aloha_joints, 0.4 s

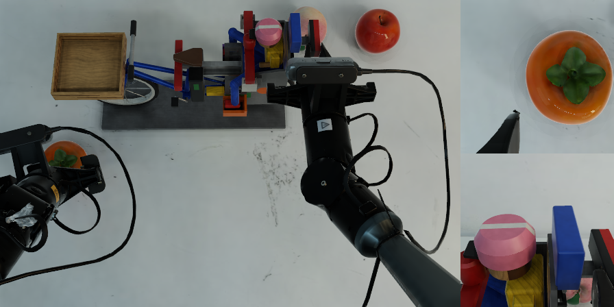R joints 30 105 -68 62 -32 -52, 506 -119 225, 97 4 -26, 4 -100 0, 13. L joints -13 87 -51 23 32 -48, 352 259 110, 48 9 -87, 27 -96 4, 96. Camera 96 -8 934, 34 1 -94, 2 -100 0
[-0.219, 1.514, -0.884, 0.395, 0.562, -0.839, 0.97, 0.524, 1.827, -1.195, 1.078, -0.552, -0.907, 0.13]

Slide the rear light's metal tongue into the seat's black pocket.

[-0.210, 1.520, -0.860, 0.464, 0.524, -0.831, 0.98, 0.525, 1.827, -1.196, 1.078, -0.552, -0.907, 0.00]
